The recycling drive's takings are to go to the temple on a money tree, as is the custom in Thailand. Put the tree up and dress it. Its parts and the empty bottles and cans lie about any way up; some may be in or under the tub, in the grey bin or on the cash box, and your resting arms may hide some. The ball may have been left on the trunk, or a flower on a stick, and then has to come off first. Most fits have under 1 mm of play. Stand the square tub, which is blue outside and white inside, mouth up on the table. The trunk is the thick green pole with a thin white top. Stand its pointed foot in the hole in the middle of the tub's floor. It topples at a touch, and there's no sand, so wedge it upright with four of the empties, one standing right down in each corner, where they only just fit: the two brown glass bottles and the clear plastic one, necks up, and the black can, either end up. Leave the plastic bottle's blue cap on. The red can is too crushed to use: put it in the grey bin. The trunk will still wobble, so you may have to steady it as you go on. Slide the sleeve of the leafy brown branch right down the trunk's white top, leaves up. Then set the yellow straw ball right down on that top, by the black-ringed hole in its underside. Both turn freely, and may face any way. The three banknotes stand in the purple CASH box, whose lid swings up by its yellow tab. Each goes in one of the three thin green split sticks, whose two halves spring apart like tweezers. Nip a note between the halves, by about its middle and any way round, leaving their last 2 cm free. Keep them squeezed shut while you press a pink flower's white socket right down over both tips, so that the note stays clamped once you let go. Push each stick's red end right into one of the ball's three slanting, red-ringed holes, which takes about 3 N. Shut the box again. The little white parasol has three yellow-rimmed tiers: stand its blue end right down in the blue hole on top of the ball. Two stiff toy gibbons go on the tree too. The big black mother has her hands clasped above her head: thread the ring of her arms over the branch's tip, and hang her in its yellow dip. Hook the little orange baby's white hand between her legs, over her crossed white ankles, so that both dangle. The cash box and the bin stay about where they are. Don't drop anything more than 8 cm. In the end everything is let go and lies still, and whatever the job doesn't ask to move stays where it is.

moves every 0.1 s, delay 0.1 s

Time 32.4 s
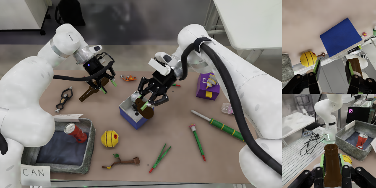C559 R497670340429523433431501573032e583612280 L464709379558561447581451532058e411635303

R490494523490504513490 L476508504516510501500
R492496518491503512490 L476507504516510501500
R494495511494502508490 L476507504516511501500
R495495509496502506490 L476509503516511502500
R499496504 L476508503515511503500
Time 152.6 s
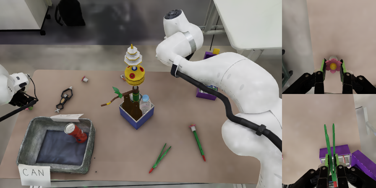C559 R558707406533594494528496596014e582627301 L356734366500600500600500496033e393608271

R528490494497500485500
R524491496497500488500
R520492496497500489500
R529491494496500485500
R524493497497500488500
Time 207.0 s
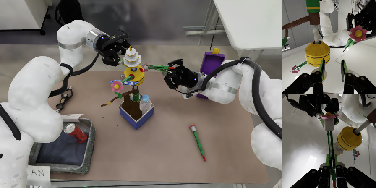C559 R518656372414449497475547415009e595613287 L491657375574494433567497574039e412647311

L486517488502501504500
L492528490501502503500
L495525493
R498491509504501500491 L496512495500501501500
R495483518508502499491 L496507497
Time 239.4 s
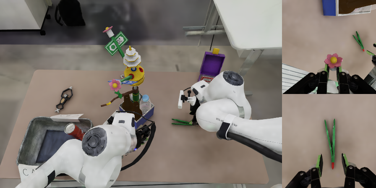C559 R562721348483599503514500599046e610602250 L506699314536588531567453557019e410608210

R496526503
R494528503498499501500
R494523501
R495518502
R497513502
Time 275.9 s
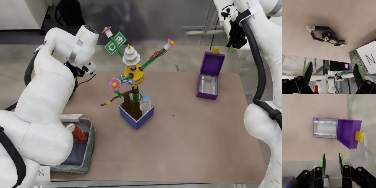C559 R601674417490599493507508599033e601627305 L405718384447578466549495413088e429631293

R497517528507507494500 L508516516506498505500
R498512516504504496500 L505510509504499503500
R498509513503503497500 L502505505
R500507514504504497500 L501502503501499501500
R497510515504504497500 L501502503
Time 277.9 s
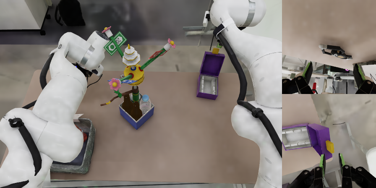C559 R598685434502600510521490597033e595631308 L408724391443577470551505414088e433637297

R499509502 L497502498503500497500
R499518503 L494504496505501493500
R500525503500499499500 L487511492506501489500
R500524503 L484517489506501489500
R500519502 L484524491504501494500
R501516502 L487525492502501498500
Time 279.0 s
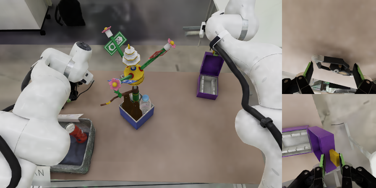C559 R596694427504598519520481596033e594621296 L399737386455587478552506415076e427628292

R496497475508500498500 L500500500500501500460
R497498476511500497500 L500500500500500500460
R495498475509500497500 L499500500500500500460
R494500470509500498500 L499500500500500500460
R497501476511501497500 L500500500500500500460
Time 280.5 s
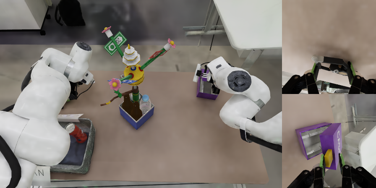C559 R589701391513577562515436576033e606602254 L399737386455587478551506414064e427628292

R498509491506501499500
R500506493505500498500
R500509493506500499500
R499510494507500499500
R499518489509500498500
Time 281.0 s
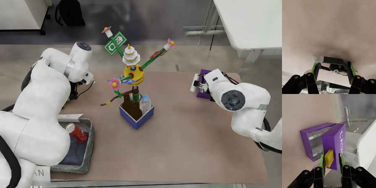C559 R588707386514570570513429569033e605602254 L399737386455587478552506414064e427628292

R499513494507501498500
R499507497505500498500
R500512497506500499500
R501521493509500498500
R498523495511500497500
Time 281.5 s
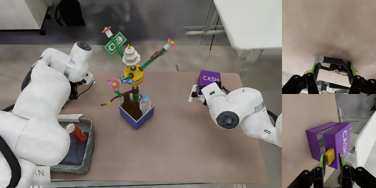C559 R588715382516561577511421560033e604602255 L399737386455587478552506414064e427628292

R496517499509501498500
R500511501507501499500
R502510500506500499500
R500507501505499499500
R499505501
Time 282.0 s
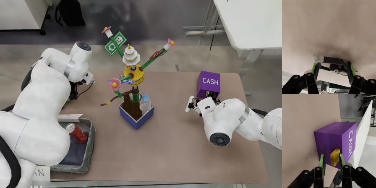C559 R587722380518552583510415551033e602602259 L399737386455587478552506414064e427628292

R500496499
R499491495
R499490495
R499491495
R499496496
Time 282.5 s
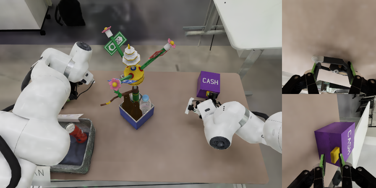C559 R587720378517551584510414550033e603602255 L399737386455587478552506414064e427628292

R499495495
R499494496
R499494496
R499495496
R499496497
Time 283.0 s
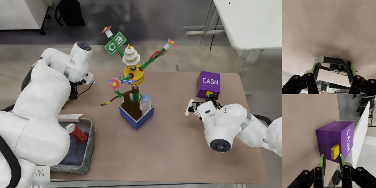C559 R586718375517551584509414550033e603602252 L399737386455587478552506414064e427628292

R500497500
R500498502
R500498502
R500498502
R500498502
R500499502
hold
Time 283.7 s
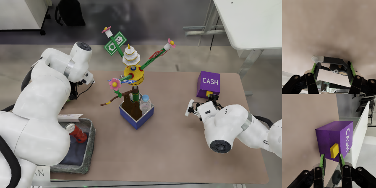C559 R586717375517551584509414550033e604601251 L399737386455587478552506414064e427627291

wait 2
L500487500
L500474499501500500490
L504459496503502497490
L507455492505503495490
L511455486508505492490
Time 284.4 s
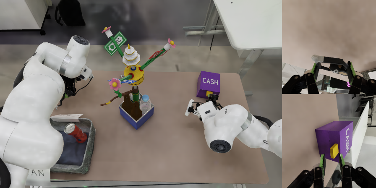C559 R586717375518551584509414550033e604601251 L402723385458589483550507414064e421620283

L512456485510506491490
L517458481512506490490
L518459480512506490490
L522465478512507490490
L523468477512506489490
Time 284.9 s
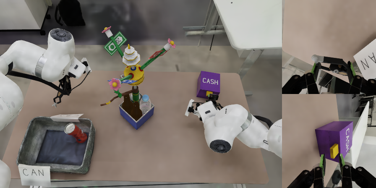C559 R586717375518551584509414550033e604601251 L411700377475597506542517411064e403606259

L524473476513506489490
L524475475513507489490
L524481476512506490490
L523485478511505491490
L516491485508504494490
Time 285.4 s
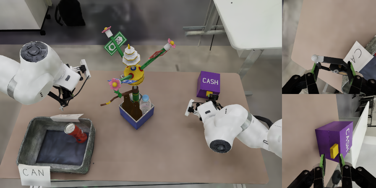C559 R586717375518551584509414550033e604601251 L425686365496595530537529412064e383604237

L517492484508504494490
L520490482510505492490
L517493483508504494490
L515495481508504494490
L520493483511504492490
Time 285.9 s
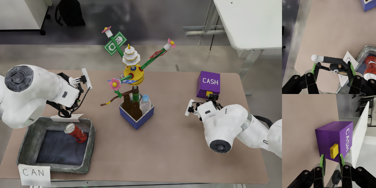C559 R586717375518551584509414550033e604601251 L434682357510590543534538414064e372608224

L518496484509503493490
L513499482509504494490
L520495484511505492490
L528497476514507489490
L520499477513505490490
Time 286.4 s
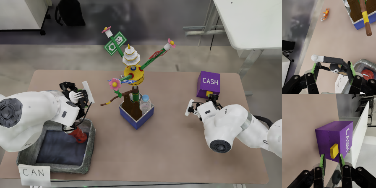C559 R586717375518551584509414550033e604601251 L447678347528576559533550420064e367612214

L510500489508503494490
L510501491507503496490
L513498491507503495490
L512500488508503494490
L506501492506502496490
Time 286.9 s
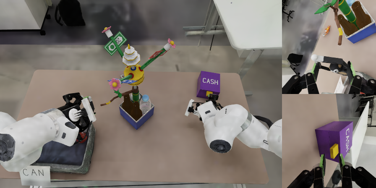C559 R586717375518551584509414550033e604601251 L453678341539563568534558426064e367615207

L505499495505501496490
L506500495504501497490
L507501495504502497490
L505501496504502497490
L505501497505502497490
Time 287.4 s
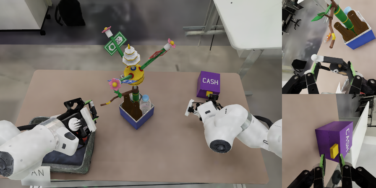C559 R586717375518551584509414550033e604601251 L456677338544554571535562430064e372615203

L505501496505501497490
L504501498503501498490
L502501499
hold
hold
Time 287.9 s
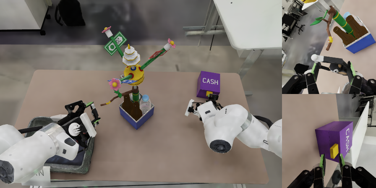C559 R586717375518551584509414550033e604601251 L458677337547550573536565433064e378613203

hold
hold
hold
hold
hold
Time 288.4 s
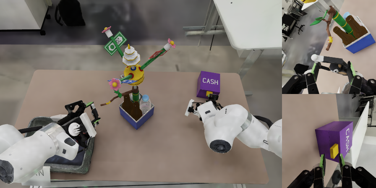C559 R586717375518551584509414550033e604601251 L458677337547550573536565433064e379612204

hold
L507502505
L513504510
L517505512
L514504510
L512502508
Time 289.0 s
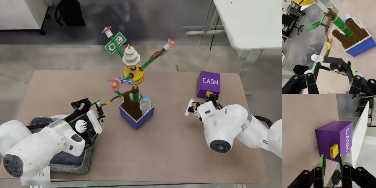C559 R586717375518551584509414550033e604601251 L463679341547550572535565432064e387608210

L512504509
L513507510
L511507509
L508505506
L506505504
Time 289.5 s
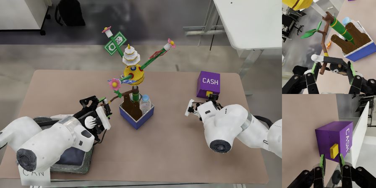C559 R586717375518551584509414550033e604601251 L468682344547550572536564432064e396605216

L504505503
L503505503
L502506502
L501507501
L500506501
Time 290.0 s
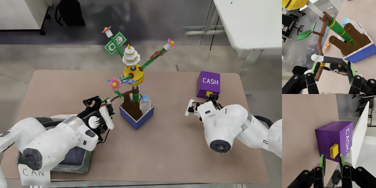C559 R586717375518551584509414550033e604601251 L470685346547550573536565432064e401604219

L499504500
L500504500
L500504500
L500504500
L500504499
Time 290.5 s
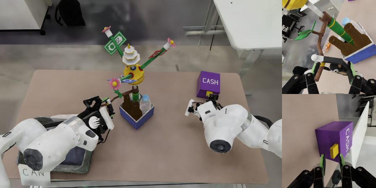C559 R586717375518551584509414550033e604601251 L470685346547549573536565433064e402604219

L500504499
L499504499
L499504499
L499504499
L499504499
L499504499
L499504499
L499504499
L499503499499501500524
L499501499499501500524
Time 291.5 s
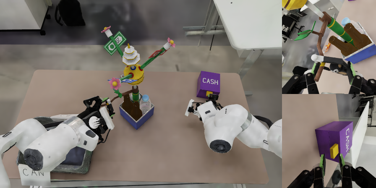C559 R586717375518551584509414550033e604601251 L470685346547549573536565433064e402604220

L500501500499500500524
L501497500500500499518
L501496500500500499509
L500497500
L496491495
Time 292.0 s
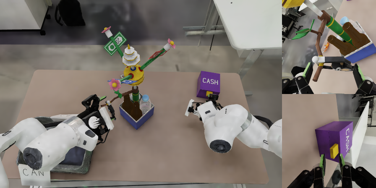C559 R586717375518551584509414550033e604601251 L470686346548550572535564432088e399605218

L493484490
L488478483
L487476479
L488480487497498498464
L490484496494496495464
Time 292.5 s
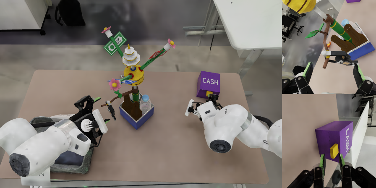C559 R586717375518551584509414550033e604601251 L465676339547550572537563432085e384609209

L490482503490494492466
L488477502487493490476
L486472501486492489485
L487475501486492489494
L489479505487492491500
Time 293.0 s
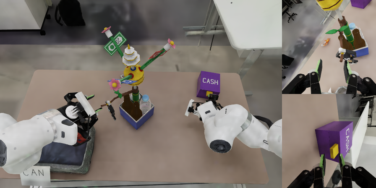C559 R586717375518551584509414550033e604601251 L459665340548557567556538427051e362617209

L491480507487492491500e480509509
L492480507487491490500e483507510
L492481507487491490500
L492484508487491491500
L493484509487491491500
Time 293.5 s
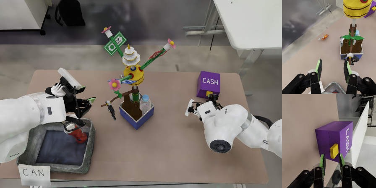C559 R586717375518551584509414550033e604601251 L454656344547564560573510432051e355620212

L495486512487490492500
L497487513486490492500
L498489514486490492500
L497490514487490492500
L497492514487489492500
